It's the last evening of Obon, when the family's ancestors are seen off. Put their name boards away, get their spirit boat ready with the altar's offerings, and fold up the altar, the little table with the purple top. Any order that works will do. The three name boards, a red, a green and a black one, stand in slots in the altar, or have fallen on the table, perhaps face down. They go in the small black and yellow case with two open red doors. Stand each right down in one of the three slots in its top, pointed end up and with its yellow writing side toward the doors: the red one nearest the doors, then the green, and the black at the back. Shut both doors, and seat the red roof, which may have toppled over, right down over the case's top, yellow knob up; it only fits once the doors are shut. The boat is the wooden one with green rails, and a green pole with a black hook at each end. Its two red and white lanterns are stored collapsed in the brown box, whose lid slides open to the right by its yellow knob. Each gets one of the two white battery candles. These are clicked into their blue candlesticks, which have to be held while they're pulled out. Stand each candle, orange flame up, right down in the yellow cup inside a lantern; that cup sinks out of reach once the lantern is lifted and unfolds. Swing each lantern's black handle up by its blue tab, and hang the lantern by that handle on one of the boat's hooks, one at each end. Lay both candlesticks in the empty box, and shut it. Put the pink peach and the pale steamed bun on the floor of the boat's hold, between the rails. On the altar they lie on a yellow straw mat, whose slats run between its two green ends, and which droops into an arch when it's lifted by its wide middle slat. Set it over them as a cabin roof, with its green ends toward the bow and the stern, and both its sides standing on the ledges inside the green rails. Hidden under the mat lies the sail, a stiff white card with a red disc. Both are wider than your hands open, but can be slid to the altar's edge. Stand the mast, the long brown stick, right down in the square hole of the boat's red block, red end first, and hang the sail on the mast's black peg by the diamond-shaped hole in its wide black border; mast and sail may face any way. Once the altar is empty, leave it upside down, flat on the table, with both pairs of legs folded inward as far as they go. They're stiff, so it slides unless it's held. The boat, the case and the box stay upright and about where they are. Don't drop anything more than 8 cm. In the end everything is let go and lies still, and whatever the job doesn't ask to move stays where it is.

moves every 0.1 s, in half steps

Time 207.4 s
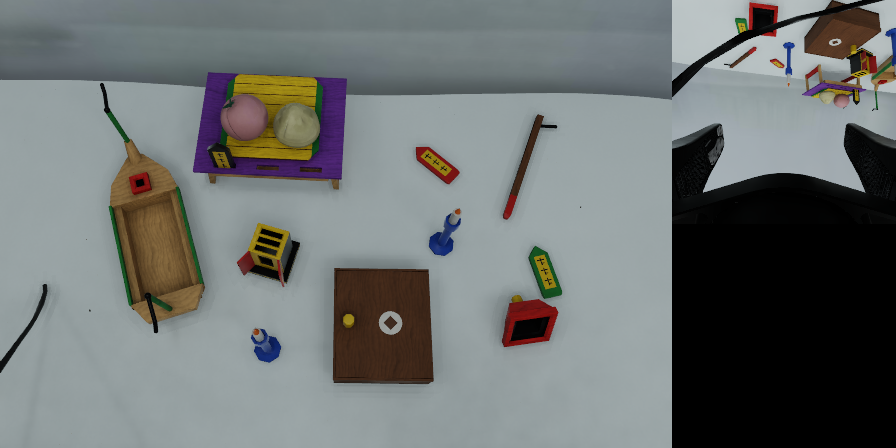C568 R565624232477552582404502471100 L429626242512554583401505511100

L505498522492502500500
L508494544484504499500
L516494569478504499500
L520488585478504499500
L516486577484502499500
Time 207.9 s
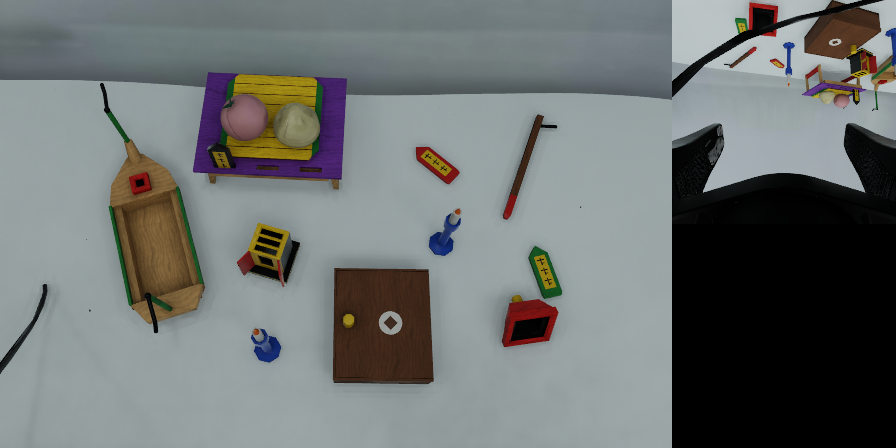C568 R565624232477552582404502471100 L431628249513565575401505512100

L520488577486502499489
L524492581486502499489
L526496583486500499494
L526500587488500499489
L527502589488500501489
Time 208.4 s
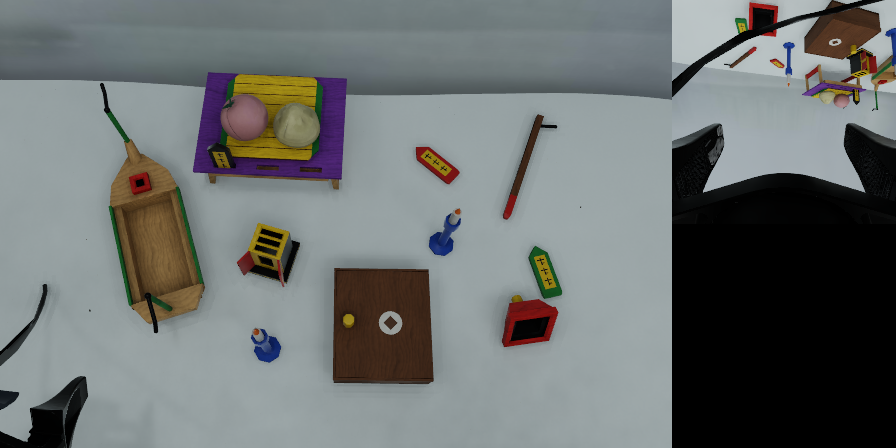C568 R565624232477552582404502471100 L435629266513576564401507513083

L531504593488500501494
L523500567494500500500
L523504567494498500490
L526510573494498500490
L532510586492498502495
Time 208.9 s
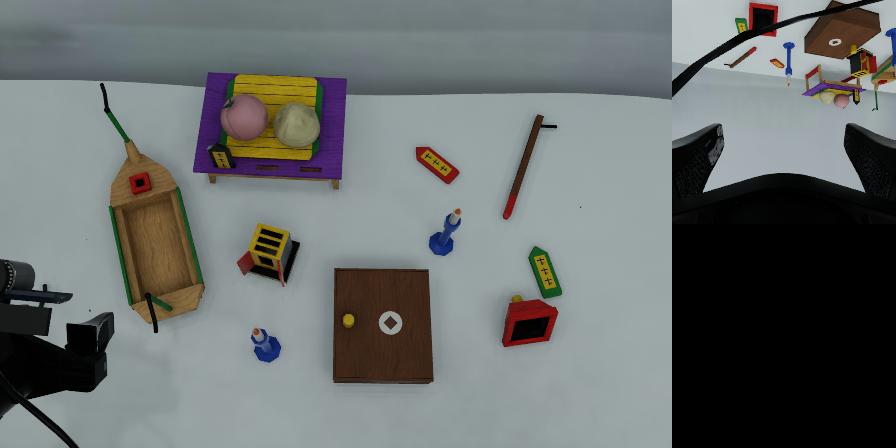C568 R565624232477552582404502471100 L440631279512582556401507512071

L525506565
L525512565496500502491
L528512571498498500491
L534518584496498502495
L527512563
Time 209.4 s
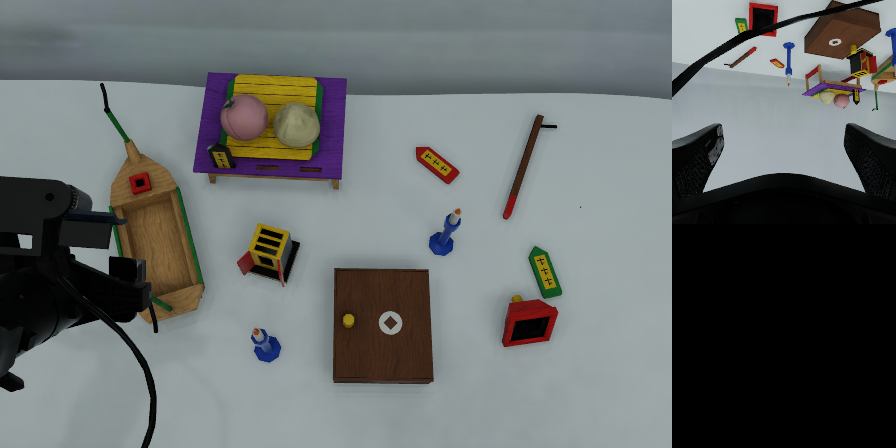C568 R565624232477552582404502471100 L445635291510585551401505510062

L527514563500500500491
L530518571500498500491
L536522582498498502495
L527516563
L527518561502500502492
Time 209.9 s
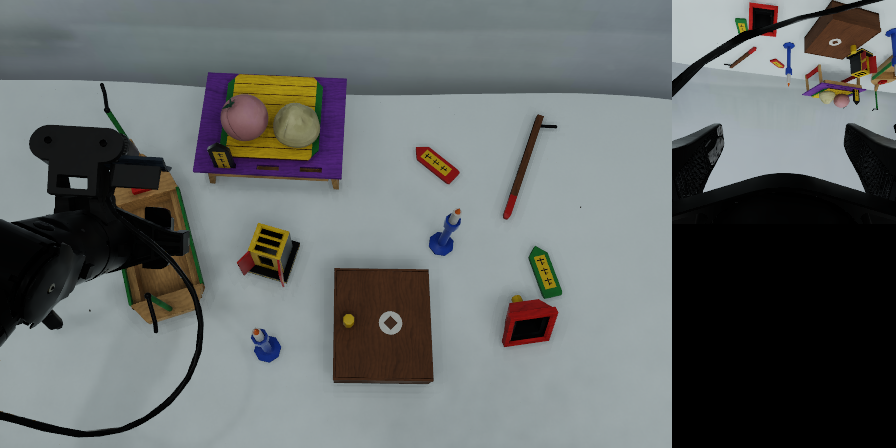C568 R565624232477552582404502471100 L450641304507587548400503509052

L529522567502498500492
L536526580
L527518561
L527520561504500500500
L531524567504498502500
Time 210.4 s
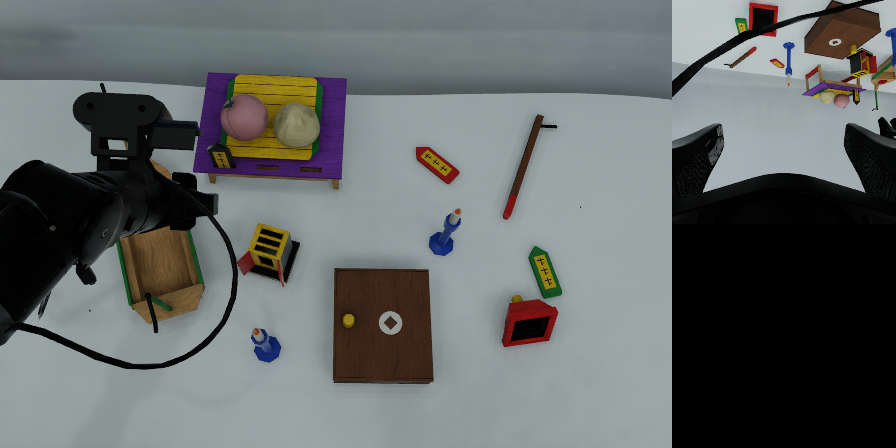C568 R565624232477552582404502471100 L455646316506588547400503508047

L538532578
L527522559
L525524557506500500500
L525526559508500498500
L527528563510500497500
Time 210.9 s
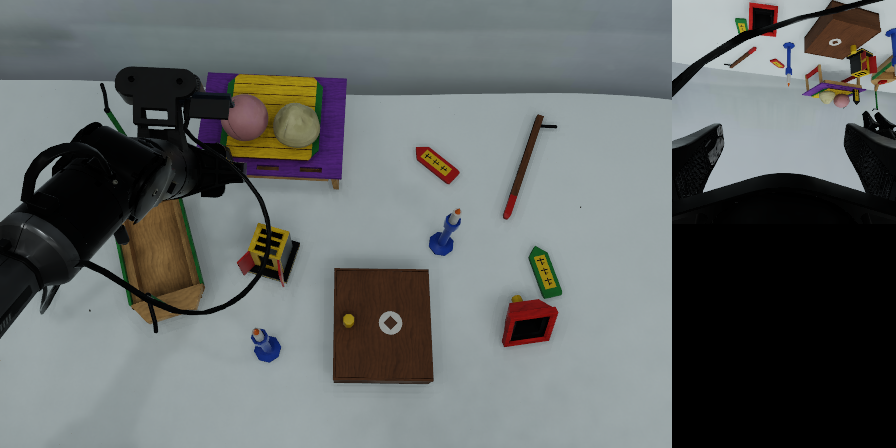C568 R565624232477552582404502471100 L459652326505588548400501507047

L525526555508500498500
L520514539506500498500
L514512531506500498500
L509514528506500498500
L507516528506500500500
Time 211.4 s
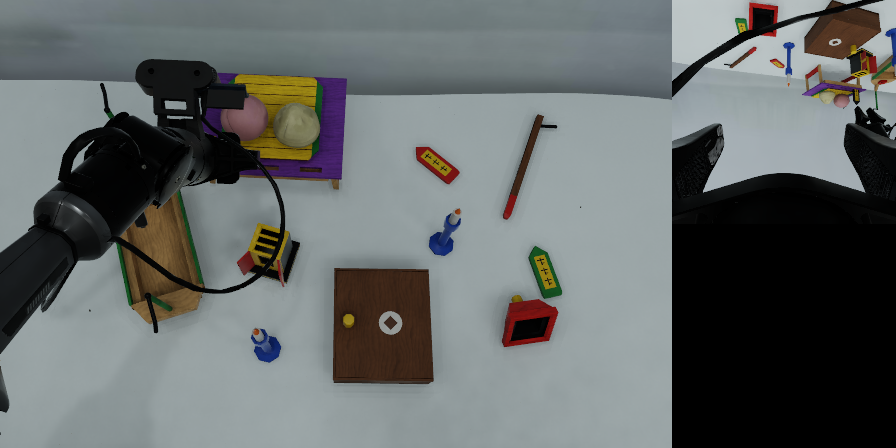C568 R565624232477552582404502471100 L462658333505587549400502507047

L507514526
L505510524
L505508524
L505508524506500498500
L503508522506500498500
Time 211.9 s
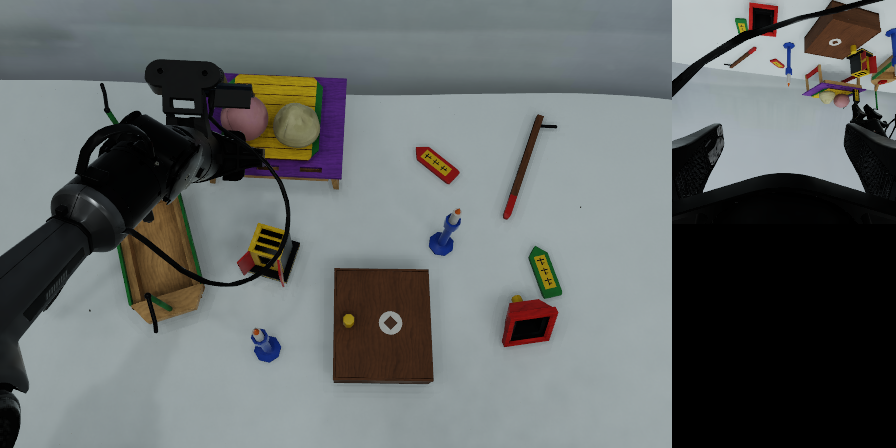C568 R565624232477552582404502471100 L463662336504587550400501507047

L503504518
L501500516
L501498514
L501496512
L501496512
L501496512
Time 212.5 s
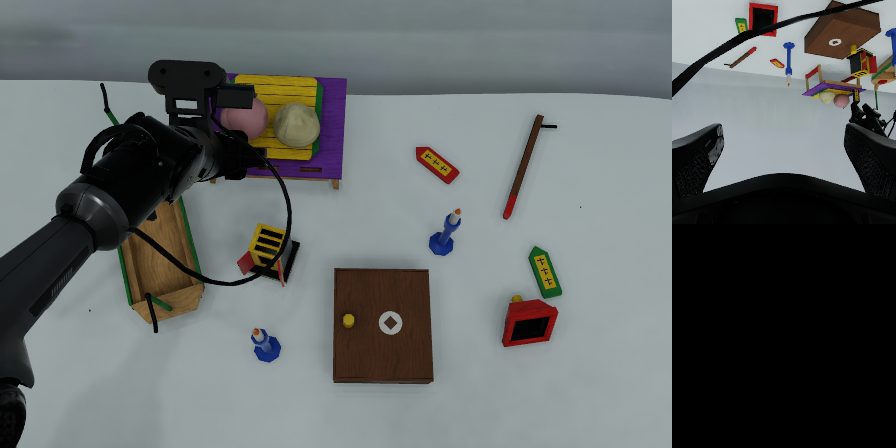C568 R565624232477552582404502471100 L463662336505586551400501507047

L501496510
L500498506
hold
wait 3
L498510504
L496518508498498500500
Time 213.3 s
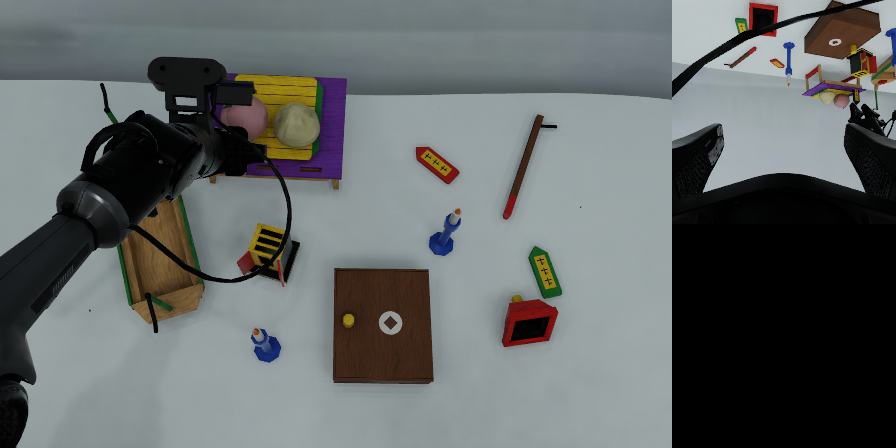C568 R565624232477552582404502471100 L463663338505585552400502507047

L497522510
L498516506
L498512506
L500512508
L501514510
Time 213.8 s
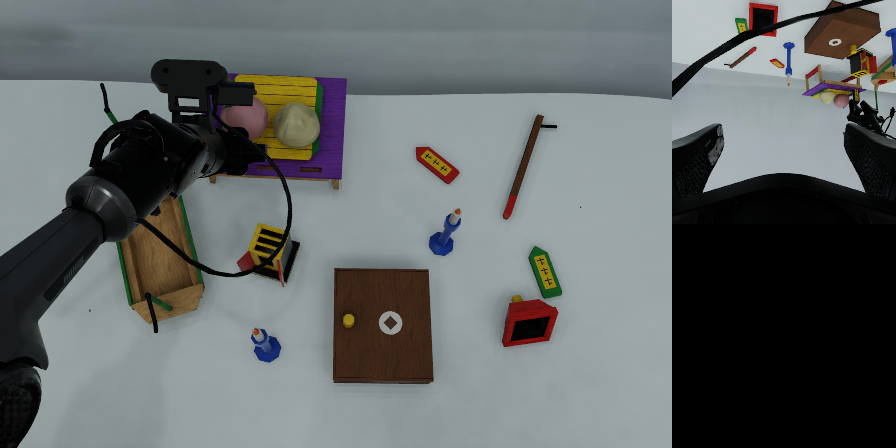C568 R565624232477552582404502471100 L463666340505586551400502506047

L500516508
L498516508
L500508506
L500504502
L500500500500500500460
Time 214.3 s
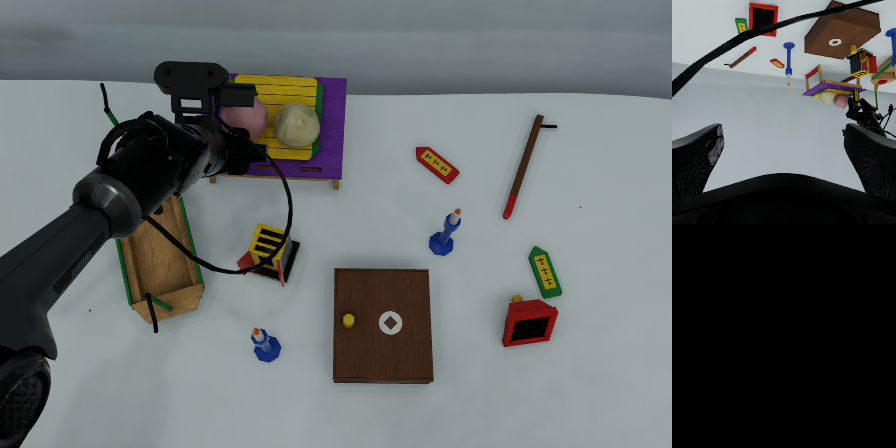C568 R565624232477552582404502471100 L463669341505586551400502506039

L500498500500500500460
L500500500500500500468
L500500500500500500474
L500500500500500500474
L500500500500500500474
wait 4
L504486496498502500490
L510470492
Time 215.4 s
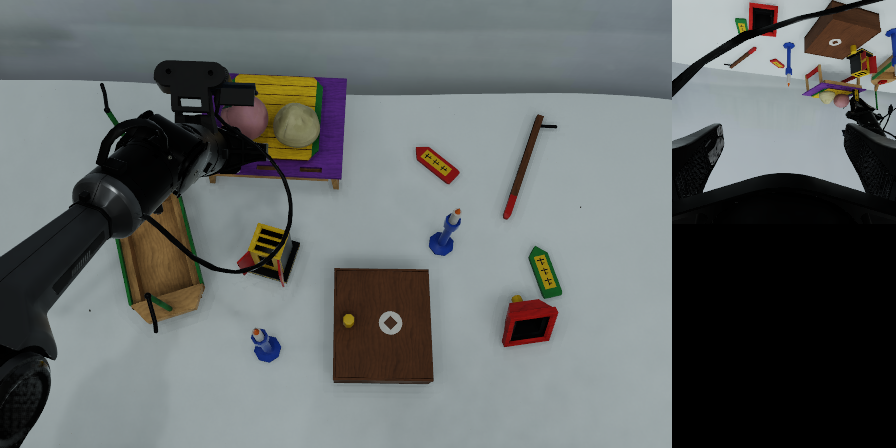C568 R565624232477552582404502471100 L463668341505586551400502506027

L508464492
L506460492
L506454492
L508450492
L520450465496508500490
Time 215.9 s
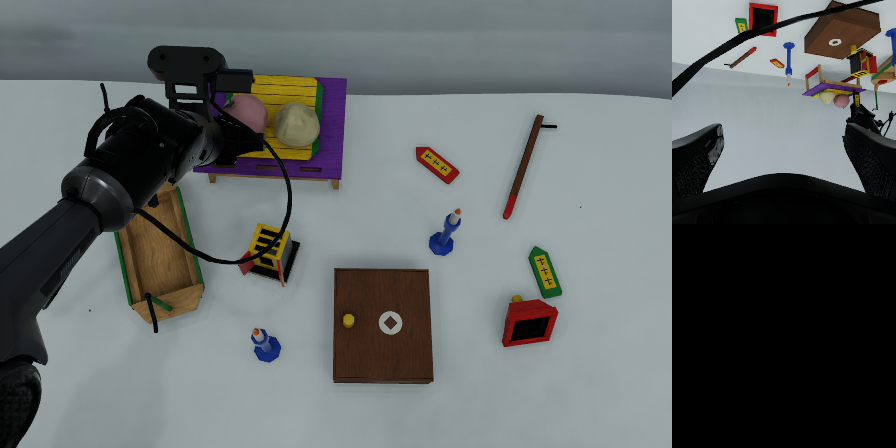C568 R565624232477552582404502471100 L462663341504586551400501506027

L533452440492514502490
L531466444492514502490
L539482436492516500490
L542492428494518500490
L544496426496518500490
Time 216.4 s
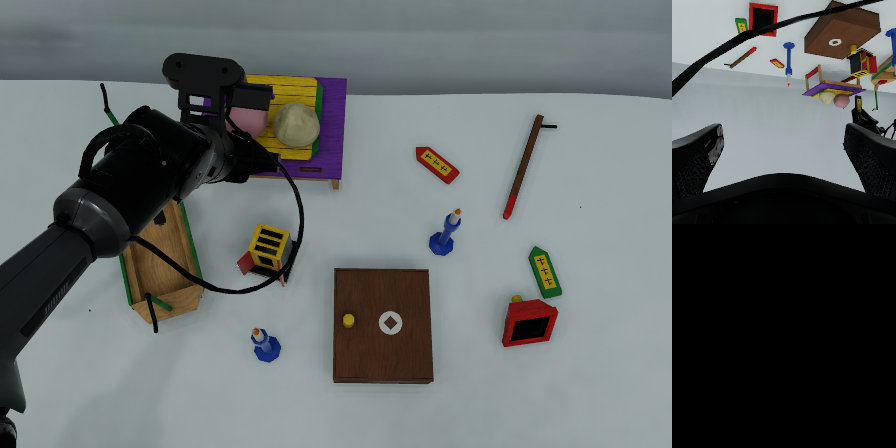C568 R565624232477552582404502471100 L468656332507587548401500515027

L549498429500518498490
L547500440502516496490
L541504446504516496490
L534504454504512498490
L522500467502508498490
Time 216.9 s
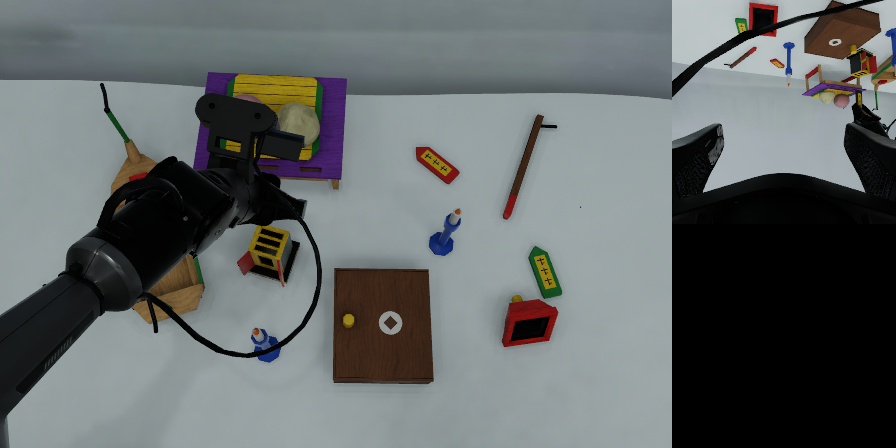C568 R565624232477552582404502471100 L477657320514587548403501526027

L513506479
L507512486
L505516488502504500490
L507518488
L507518488
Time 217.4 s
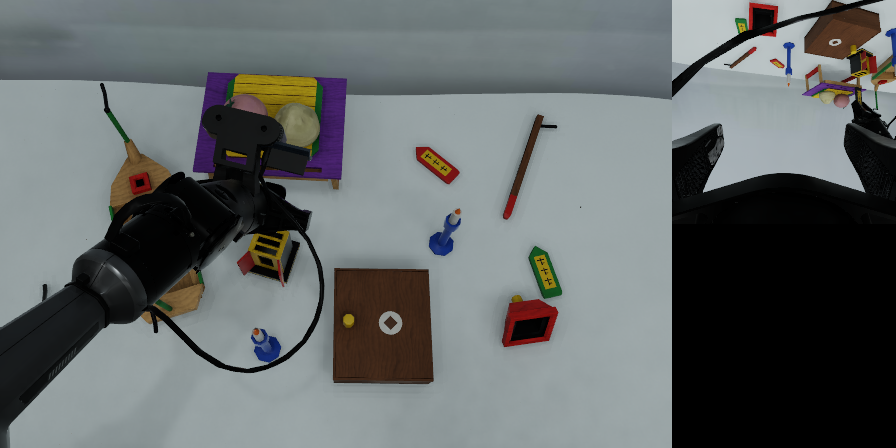C568 R565624232477552582404502471100 L479659319515586549404501528027

L505520488
L505524486
L503522488
L503518488
L501514490
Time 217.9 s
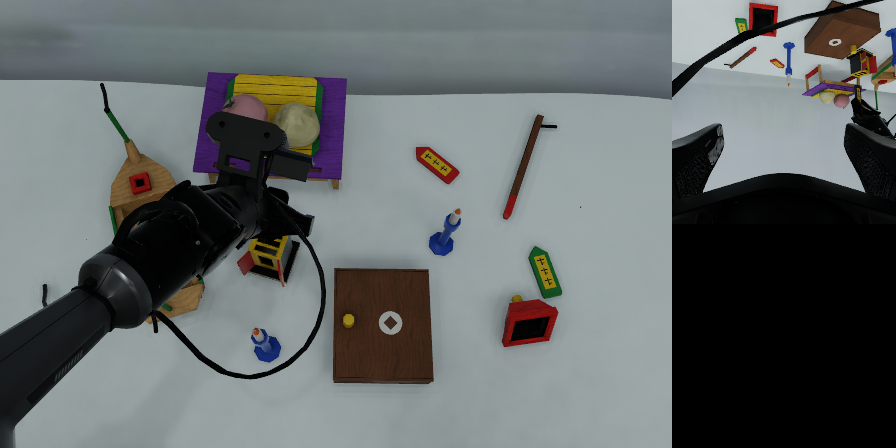C568 R565624232477552582404502471100 L479660319516585550404501528027

L501512490
L501512488
L501512488
L501508490
L502504496
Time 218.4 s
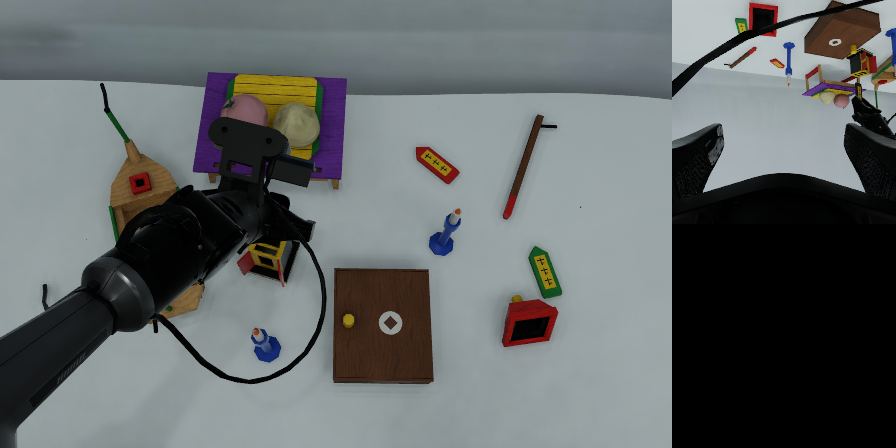C568 R565624232477552582404502471100 L479662318515586549404501528027

hold
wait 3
L498508504498500498490
L495514510494498496490
L492520508496498496490
L494518508
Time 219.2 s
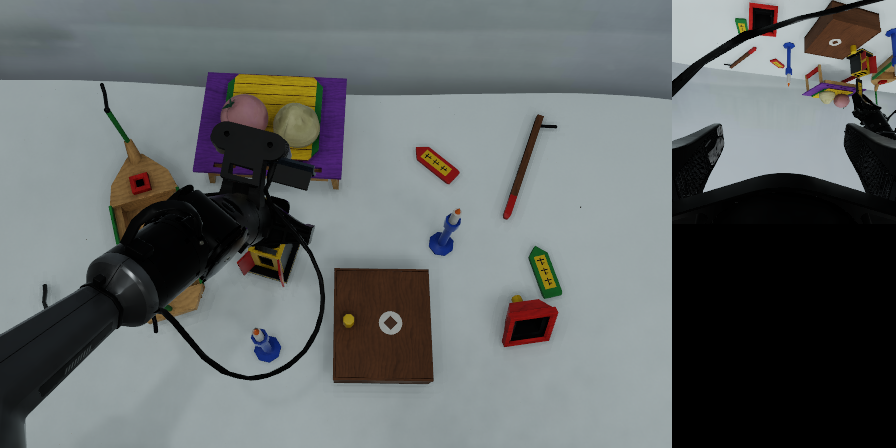C568 R565624232477552582404502471100 L479665318516587546404502529027

L496512506500496498490
L496514502
L494518500
L498512498
L502506498500502500490
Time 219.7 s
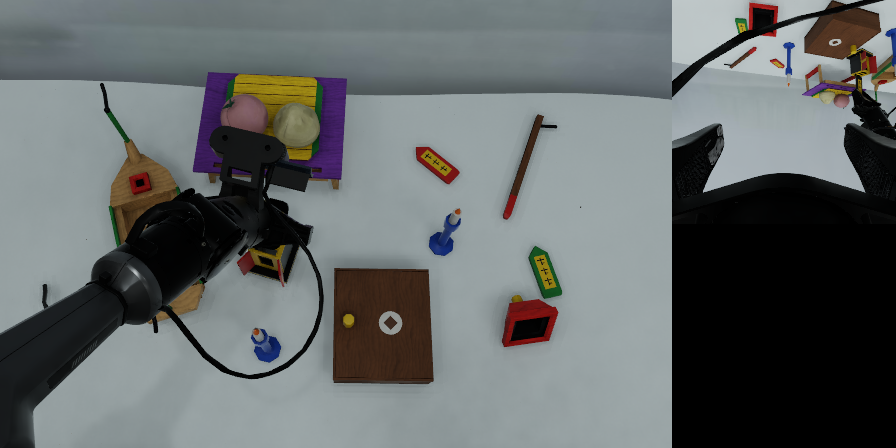C568 R565624232477552582404502471100 L478668318516587546404503527027

hold
hold
hold
hold
L506500498
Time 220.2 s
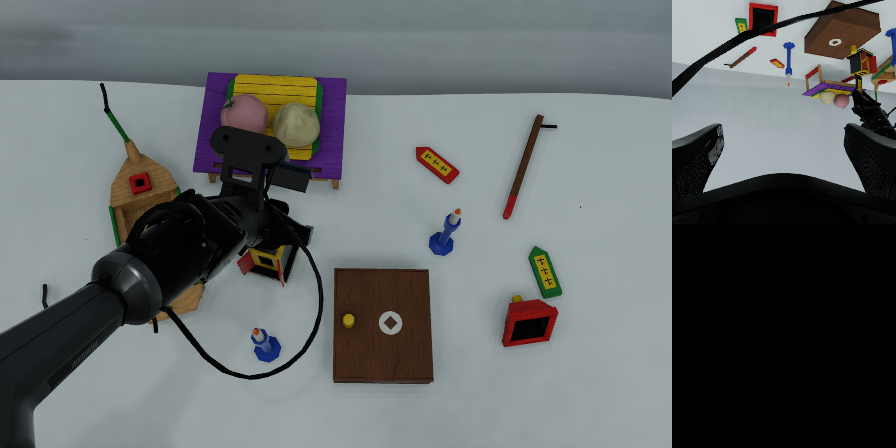C568 R565624232477552582404502471100 L479668318516587546404502528028

L510500497
L508502500
L504502500
hold
L500498504
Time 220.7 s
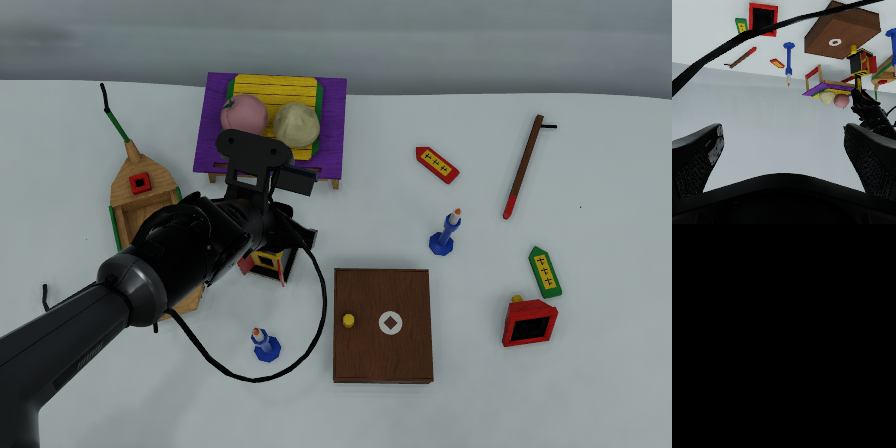C568 R565624232477552582404502471100 L480668317516588546404502529028

L500498504
L500496504
L500496504
L500496502
L500498502
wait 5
L500504502502498500490
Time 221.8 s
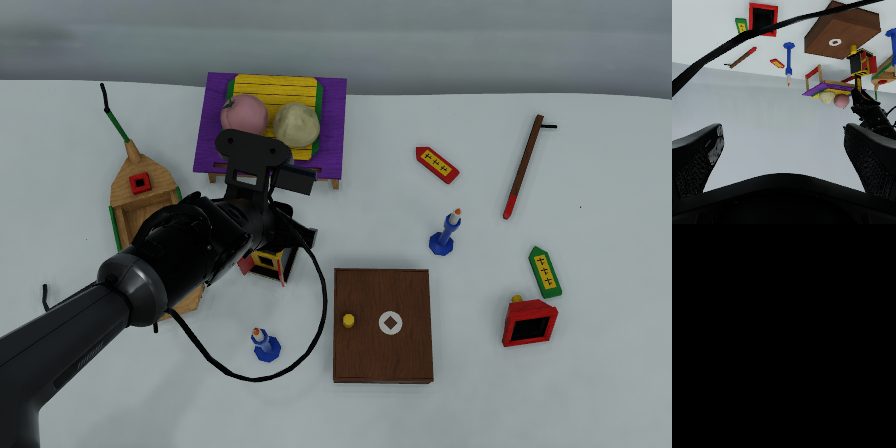C568 R565624232477552582404502471100 L480668317516587546404503528028

L500510502
L500512502
L500516498
L498520496
L498522494
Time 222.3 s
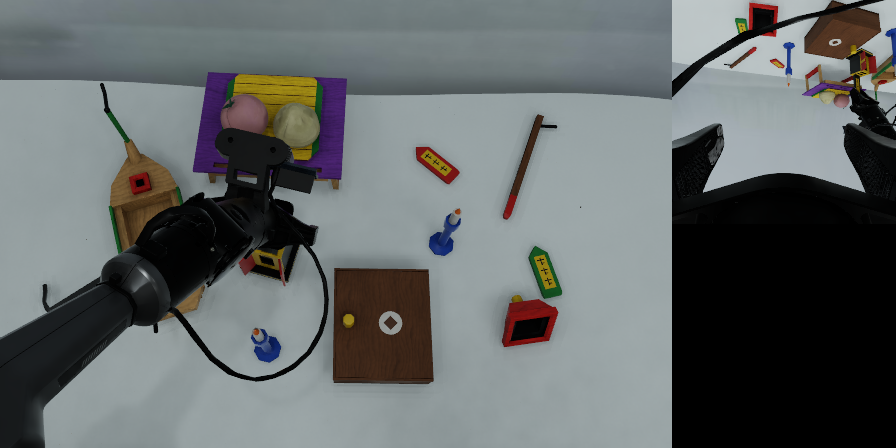C568 R565624232477552582404502471100 L480669319516586548404503527028

L498528494
L498534492
L496534490
L495538488
L496532490
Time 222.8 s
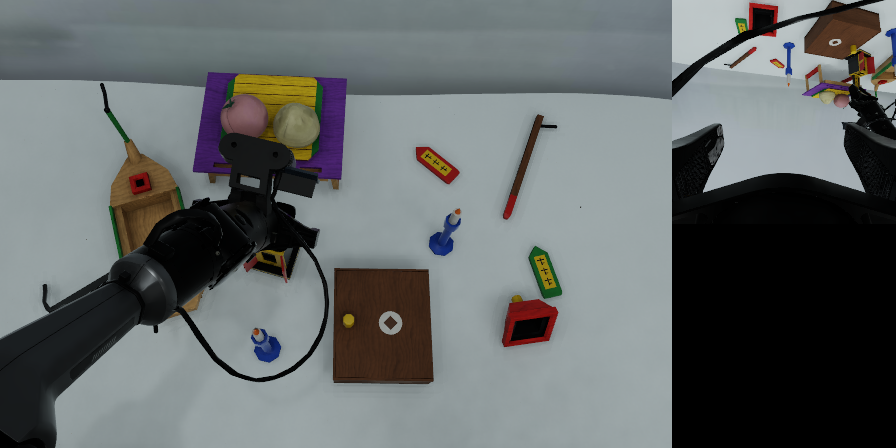C568 R565624232477552582404502471100 L480672319516586548404503528028

L496526490
L496526490
L496526490
L496524490
L494526490
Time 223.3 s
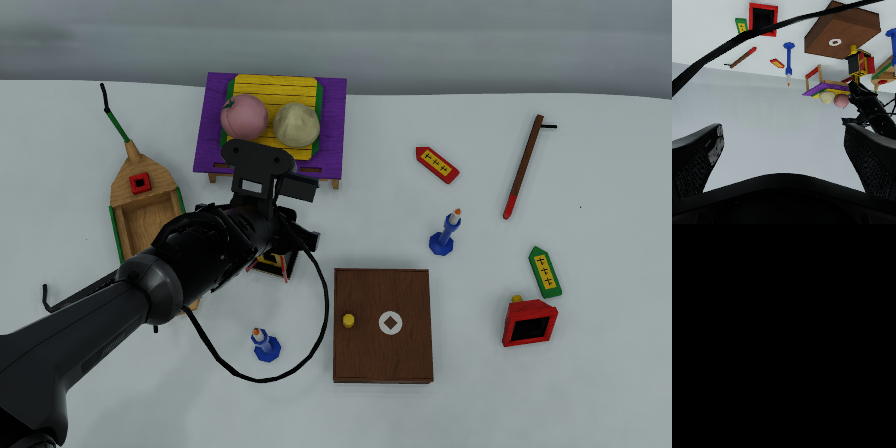C568 R565624232477552582404502471100 L480675319516586548404503528028

L494526490
L496526490
L494526490
L494526490
L494524490
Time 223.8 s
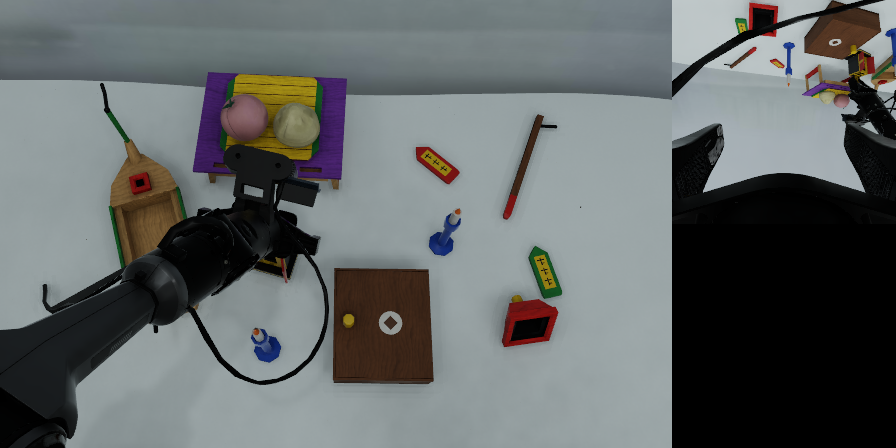C568 R565624232477552582404502471100 L480678319516586548404503528028

L494520490
L494514490
L494512490
L494512490
L494510490
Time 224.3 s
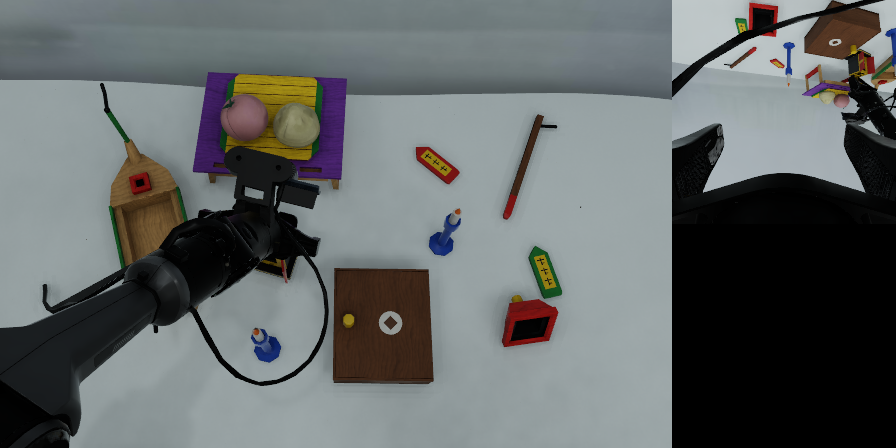C568 R565624232477552582404502471100 L480679319516586548404503528028

L494510492
L494508492
L496506494
L496506496
L496504498
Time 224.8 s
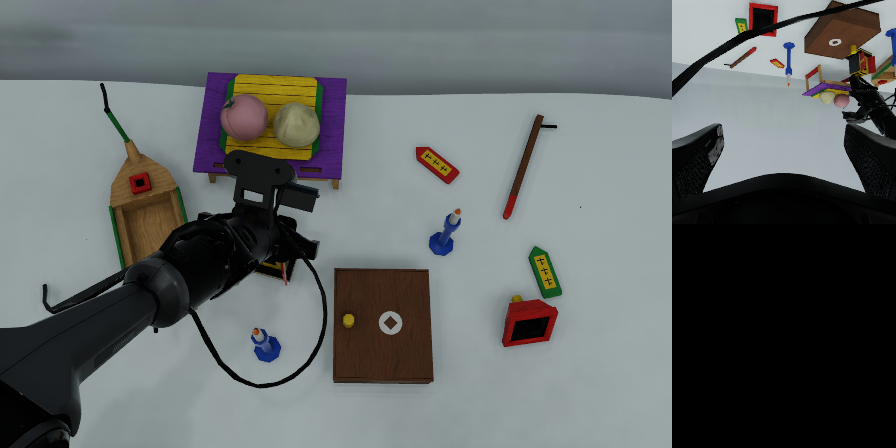C568 R565624232477552582404502471100 L480680318516587547404503528028

L496502498
L496502498
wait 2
L498500498498500500514
L498500498498500500511
L500500498500500502509
L502498502
L502496504
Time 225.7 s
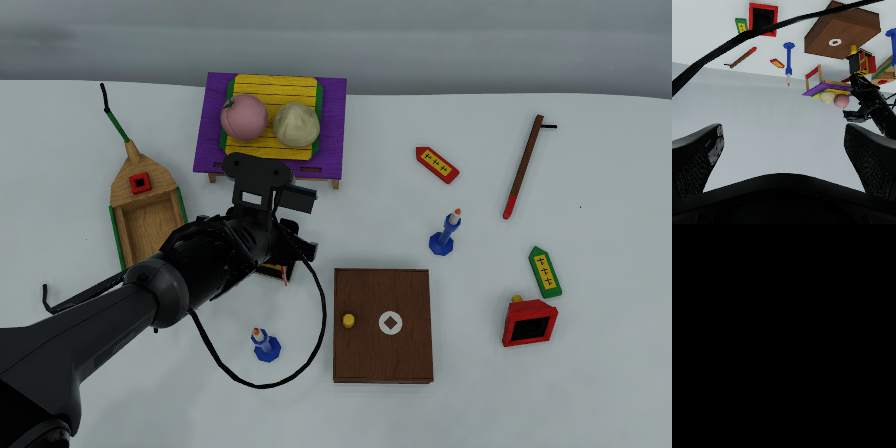C568 R565624232477552582404502471100 L479681317515587547404502527037

L502496504
L504496504
L504498502
L502498502
L502498502
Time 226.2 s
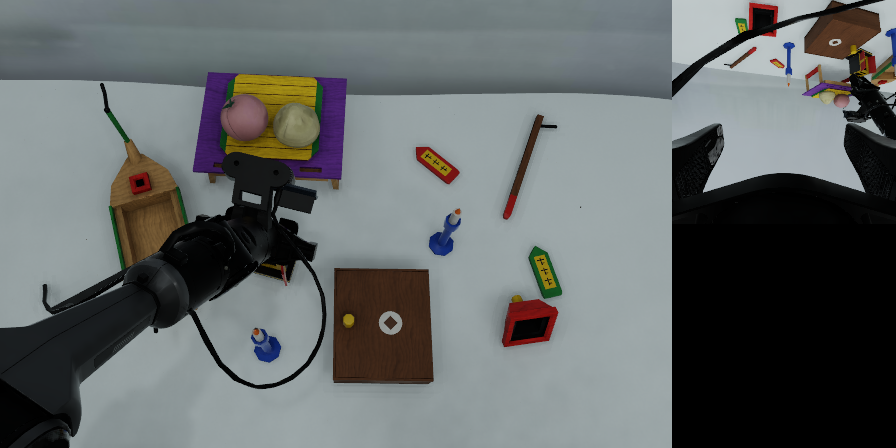C568 R565624232477552582404502471100 L479680318515587547404502527037

L504498502
L504498502
L504498502
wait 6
R503506518488502497500 L501478490
R504510534478502495500 L499458478
R507518556466504492500 L494444470
R508516572463504490500 L488442463
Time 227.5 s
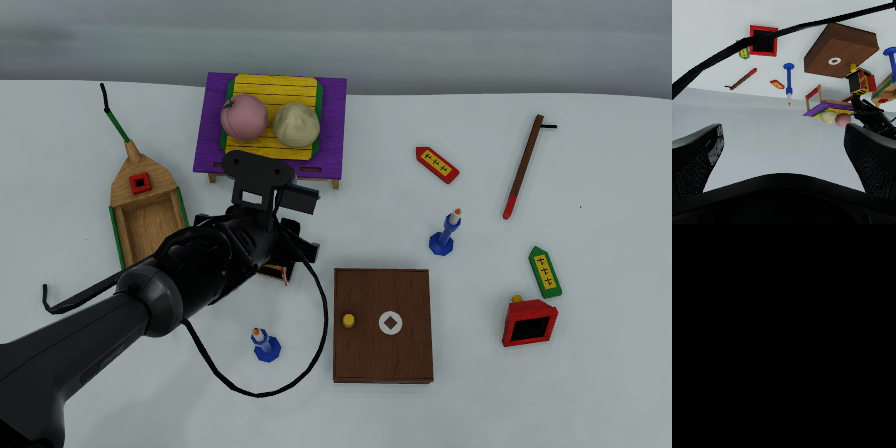C568 R565627237479566572404500472100 L480675316516586548404502528037

R510520582461504488492 L487468473
R510524586463504488492 L487494485
R509516566476504491495 L490504491
R509518566478502491490 L490504493
R510524570476502491490 L490504493
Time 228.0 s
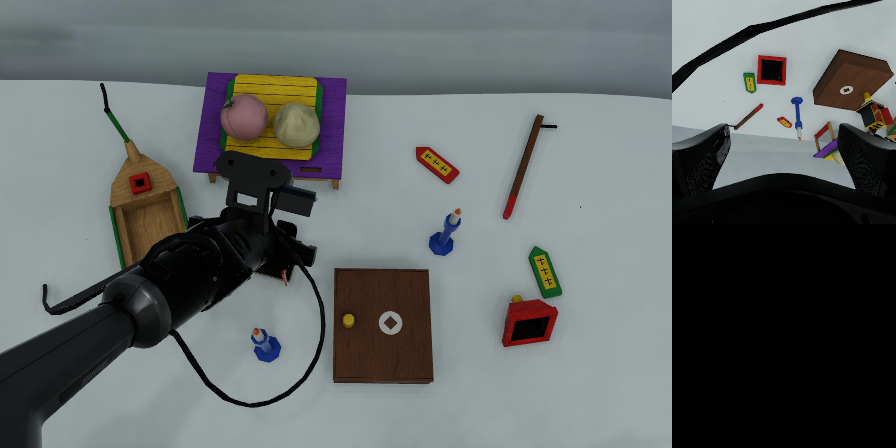C568 R566632249484582555403499474089 L480672314516586548404502528037

R509524568476502493495 L490504493
R512530570478502491490 L490504493
R512534574476502491490 L492504492
R510536576476502491494 L494500496
R510540578478502493489 L496498498
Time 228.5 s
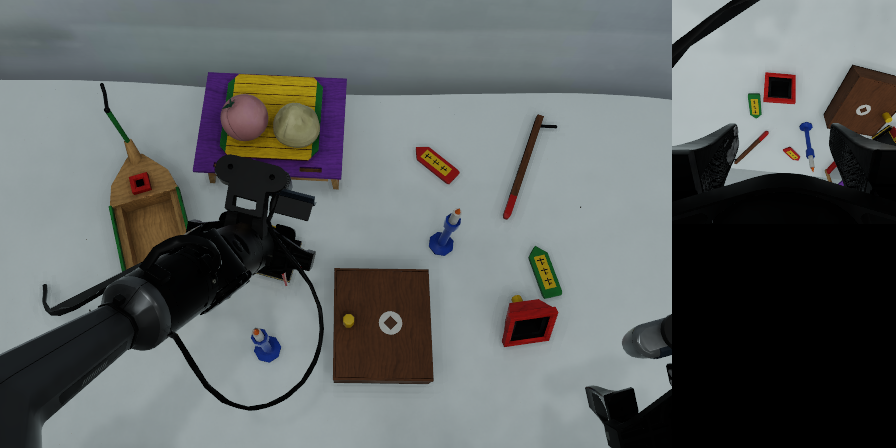C568 R567640264489593534403498475073 L479673313515587547404502528037

R510546578478502493490 L498496500
R512546579478502493494 L498496500
R511532558486502495500
R511534556488502495490
R511542558486502495490
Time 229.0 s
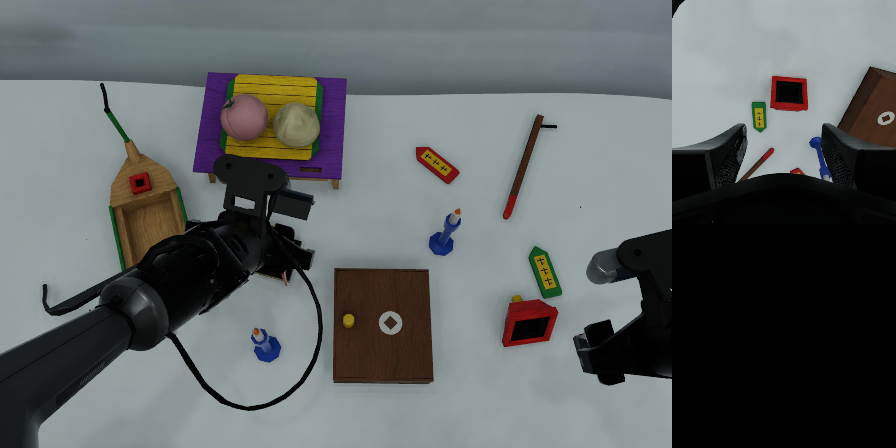C568 R568649277492598520403497476059 L479672313515587547404502528037

R512552570482502493494
R511538552488502495500
R510540548488502495490
R511546550488502495490
R513558559484502495495
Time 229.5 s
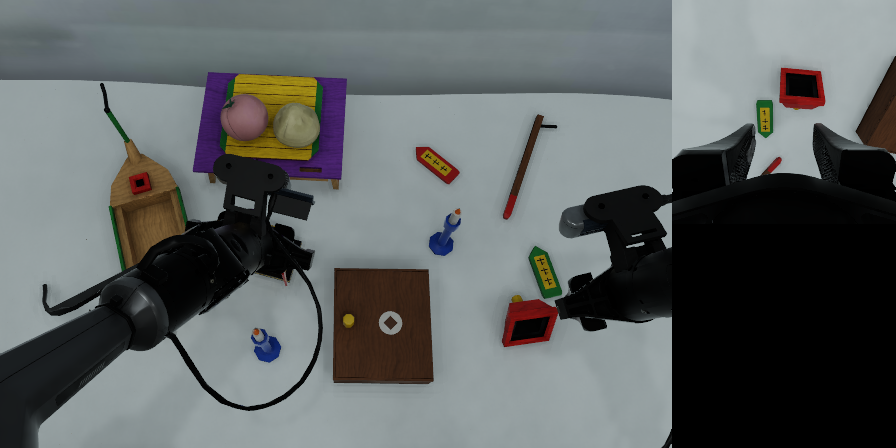C568 R569659289496599511403498477047 L479672313515587547404502528037

R512542541488502497500
R512544539490502497500
R512550543490502495500
R513564551488502495500
R512548535490502497500
